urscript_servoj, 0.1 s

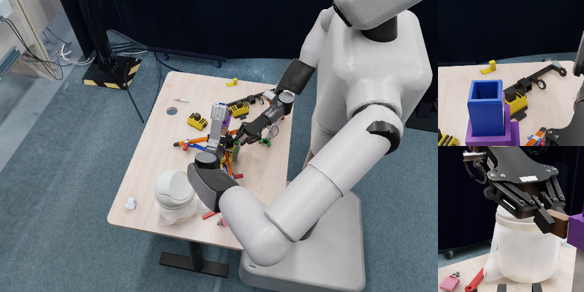R joints 10 48 -81 -78 30 -55 -2, 282 -53 150, 55 84 0, 84 -55 -2, 21. L joints -57 46 98 -92 -45 -6 -32, 338 -25 202, -3 -87 -49, -100 3 -1, 14. Camera 214 696 1121, 11 -59 -80, -98 -19 0
servoj([0.1761, 0.8315, -1.4103, -1.3581, 0.5298, -0.9660, -0.0387]) # right
rq_move(180) # right
servoj([-0.9895, 0.7965, 1.7178, -1.5995, -0.7884, -0.1078, -0.5584]) # left
rq_move(205) # left

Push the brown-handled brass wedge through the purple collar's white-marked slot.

rq_move(176) # right
servoj([-0.9872, 0.7855, 1.7133, -1.5991, -0.7878, -0.1005, -0.5521]) # left
rq_move(255) # left
